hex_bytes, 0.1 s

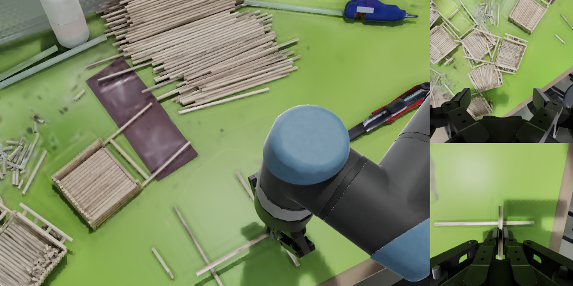R 85 744 212, 0 100 0, 49 0 -87, 6. L -313 487 154, -2 100 -3, 96 1 -27, 85. Camera 792, 0 91 42, 100 0 0

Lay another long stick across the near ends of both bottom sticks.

7FF7FC7FE800800800FFF800800800800800800001
